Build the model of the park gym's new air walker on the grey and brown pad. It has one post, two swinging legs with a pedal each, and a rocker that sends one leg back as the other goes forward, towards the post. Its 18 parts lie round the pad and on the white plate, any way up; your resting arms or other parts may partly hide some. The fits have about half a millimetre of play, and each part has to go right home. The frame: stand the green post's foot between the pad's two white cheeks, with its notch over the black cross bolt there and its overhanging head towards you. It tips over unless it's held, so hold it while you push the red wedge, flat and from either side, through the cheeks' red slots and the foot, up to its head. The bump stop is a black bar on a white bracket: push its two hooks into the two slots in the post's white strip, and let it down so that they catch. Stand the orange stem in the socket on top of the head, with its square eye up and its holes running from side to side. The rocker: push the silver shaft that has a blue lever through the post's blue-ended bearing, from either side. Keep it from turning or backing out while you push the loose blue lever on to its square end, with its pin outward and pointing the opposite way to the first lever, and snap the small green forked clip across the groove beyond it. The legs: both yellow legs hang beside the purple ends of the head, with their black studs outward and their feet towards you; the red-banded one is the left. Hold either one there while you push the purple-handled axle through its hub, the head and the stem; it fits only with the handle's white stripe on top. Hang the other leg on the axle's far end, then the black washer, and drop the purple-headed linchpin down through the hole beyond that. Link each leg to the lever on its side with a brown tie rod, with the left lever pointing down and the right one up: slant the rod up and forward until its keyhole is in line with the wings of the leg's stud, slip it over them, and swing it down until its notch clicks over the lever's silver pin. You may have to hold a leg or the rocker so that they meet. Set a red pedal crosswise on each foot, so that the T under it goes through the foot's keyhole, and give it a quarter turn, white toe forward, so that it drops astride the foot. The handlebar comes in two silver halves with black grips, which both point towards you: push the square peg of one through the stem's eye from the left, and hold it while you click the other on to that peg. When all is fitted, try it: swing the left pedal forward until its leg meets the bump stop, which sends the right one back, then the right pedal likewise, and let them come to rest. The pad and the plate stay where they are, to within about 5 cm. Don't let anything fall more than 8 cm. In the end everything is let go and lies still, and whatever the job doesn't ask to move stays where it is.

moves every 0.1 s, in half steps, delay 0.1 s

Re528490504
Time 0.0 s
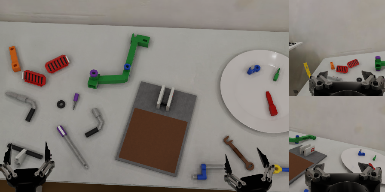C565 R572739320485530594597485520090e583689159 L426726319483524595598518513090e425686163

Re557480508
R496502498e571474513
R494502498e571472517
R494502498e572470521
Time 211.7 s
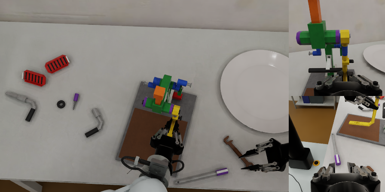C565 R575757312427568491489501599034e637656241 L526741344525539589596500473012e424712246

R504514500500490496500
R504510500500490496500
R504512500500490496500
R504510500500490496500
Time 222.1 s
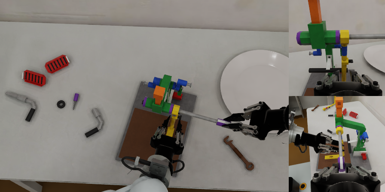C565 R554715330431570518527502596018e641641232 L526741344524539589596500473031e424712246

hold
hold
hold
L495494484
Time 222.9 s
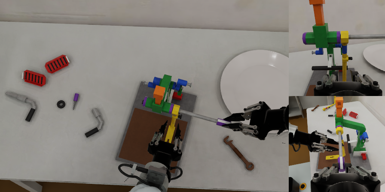C565 R554715330431570518527502596018e641641232 L524738338525539589596501473033e420711244

L468480494507526516500
L460478507511528521500
L462472506513528521500
L464474502514530523500
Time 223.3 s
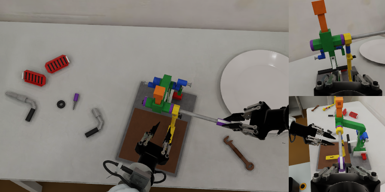C565 R554715330431570518527502596018e641641232 L518735336535538586589514457033e406703247

L462474504512530523500e423428541
L462474504512528523500e429422541
L462472506512528523500
L462472504512528523500
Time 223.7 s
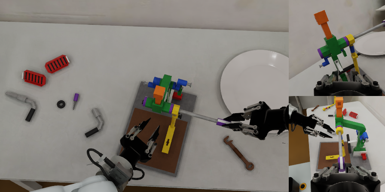C565 R554715330431570518527502596018e641641232 L510730336547538580575532441033e391689253

L460472505512528523500
L460474503512528523508
L460472505512526525508
L466468506510526525505
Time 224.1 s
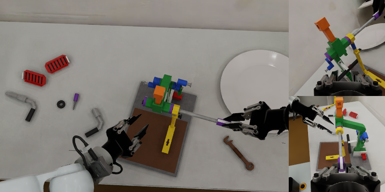C565 R554715330431570518527502596018e641641232 L503726337556541572554548431037e380674256

L472464508510528523500e467426510
L479460511512528523500e473432512
L483462513512528523500
L493462511512528523500
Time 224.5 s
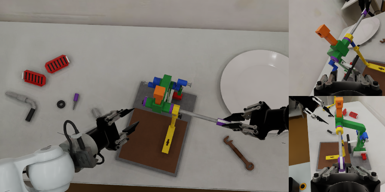C565 R554715330431570518527502596018e641641232 L498720338562546563530560426040e374661258

L493462513512526523500
L501462510512526523500
L503464510512526523500
L509472507509526521500
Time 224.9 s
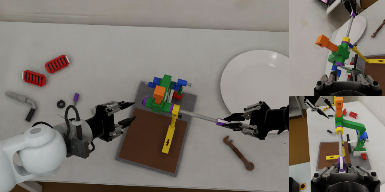C565 R554715330431570518527502596018e641641232 L497713339565553554504569427040e373655260

L513478509509524519500
L511486509507518516500
L509492507505514512500
L502496504502506506500
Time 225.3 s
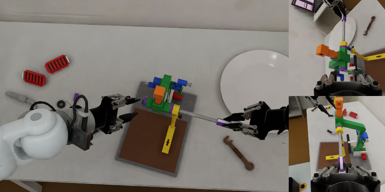C565 R554715330431570518527502596018e641641232 L500710340566559546484572432040e374652265

L498498504
hold
hold
L511510511
L519518519
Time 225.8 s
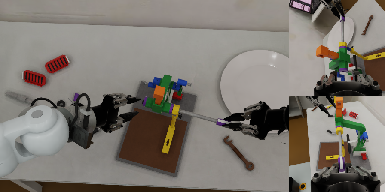C565 R554715330431570518527502596018e641641232 L501710341566560546482572433040e375652266

L517518515
L511516513
L511514513
L513514511
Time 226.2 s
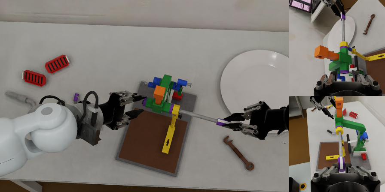C565 R554715330431570518527502596018e641641232 L504712343566560546482572433040e378654270

L507510510
L507510508
L507510508
L509512507
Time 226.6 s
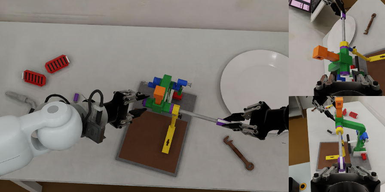C565 R554715330431570518527502596018e641641232 L506714345566560546482572433040e380656272

L509510507
L504506506
hold
L498502502498500500460
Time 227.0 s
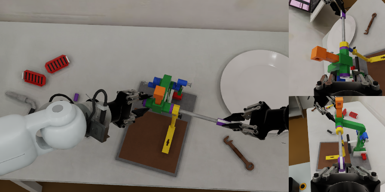C565 R554715330431570518527502596018e641641232 L508716346566560546482572433040e381657274

L498502500498500500460
L500500500500502500472
L500500500500500500475
L500500500500500500475
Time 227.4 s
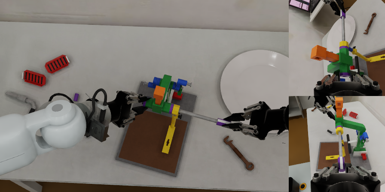C565 R554715330431570518527502596018e641641232 L507716346566560545481572433026e381657274

L498500500500500500475
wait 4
R494500502498500500490
R488500505
R482498507
R478500507
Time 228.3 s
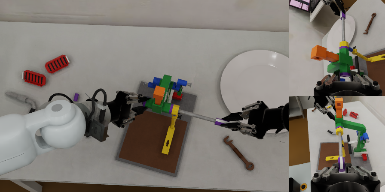C565 R553715330431570518527503596018e641642233 L507716346566560545481572433026e381657274

R484500505
R486498505
R488498505
R484498505
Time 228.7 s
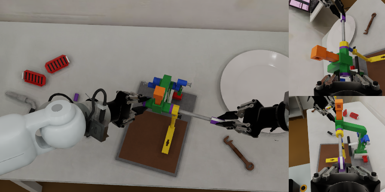C565 R550715331431570518527503596018e641643235 L507716346566560545481572433026e381657273

R484500505
R484500505
R484498505
R490498505
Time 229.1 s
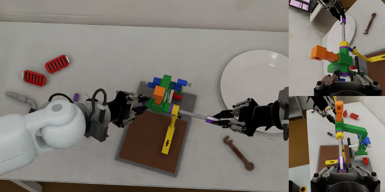C565 R547715332431570518527503596018e640644237 L507716346566560545481572433026e381657273

R496498502
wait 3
R494500502
R488500505
R486500505
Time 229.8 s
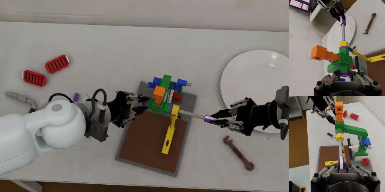C565 R546715332431570518527503596018e640644238 L507716346566560545481572433026e381657273

R488500505
R488500505
R488500505
R484498505
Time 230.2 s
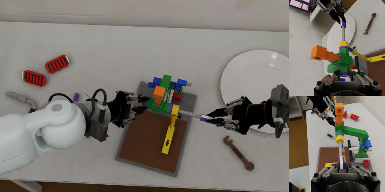C565 R543715333431570518527503596018e639645239 L507716346566560545481572433026e381657273

R480498505
R486500505
R486500505
R486500505
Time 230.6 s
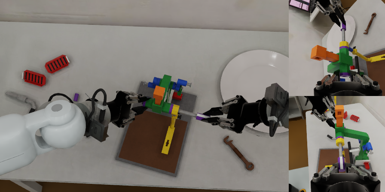C565 R541715334431570518527503596018e639645241 L507716346566560545481572433026e381657273

R486500505
R486500505
R484500505
R484500505e497492514
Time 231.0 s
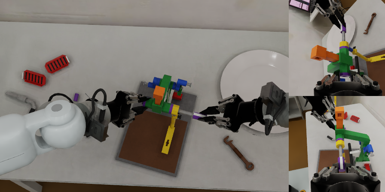C565 R538715334431570518527503596018e638646243 L507716346566560545481572433026e381657273

R490500505e499490510
hold
hold
hold
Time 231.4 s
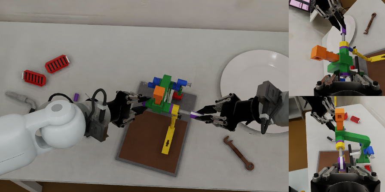C565 R537715335431570518527503596018e638645244 L507716346566560545481572433026e381657273

hold
R492500503
R484500505
R478500507
R478500507
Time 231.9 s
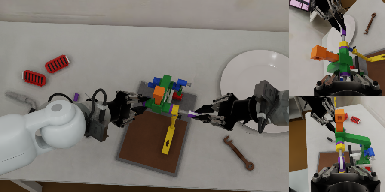C565 R535715335431570518527503596018e637645246 L507716346566560545481572433026e381657273

R480500507
R482500505
R486500505
R488500505
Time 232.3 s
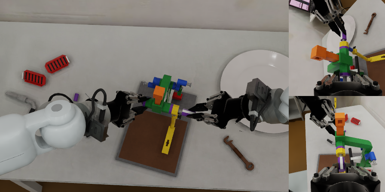C565 R531715336431570518527503596018e636646248 L507716346566560545481572433026e381657273

R488500505e497490512
R492500505e499486510
R494500504
R492500505
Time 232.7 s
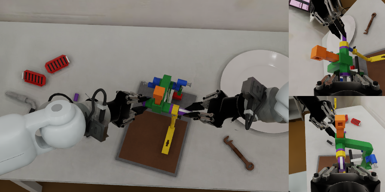C565 R529715337431570518527503596018e636645250 L507716346566560545481572433026e381657273

R494500502
R496502502
R496502502
R496502502
R496502502
R496502502
R496500502
R496500502
R496502502
R496502502
R496502502
R496502502
R496502502
R496502502 L502500500500500500523
R496500502 L502500500500500500523
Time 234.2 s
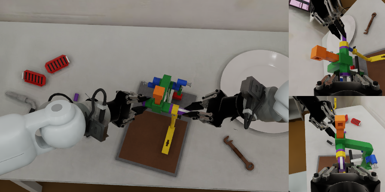C565 R528715337431570518527503596018e636645251 L507716346566560545481572433027e381657273

L502500500500500500520
L500500500500500500506
hold
hold
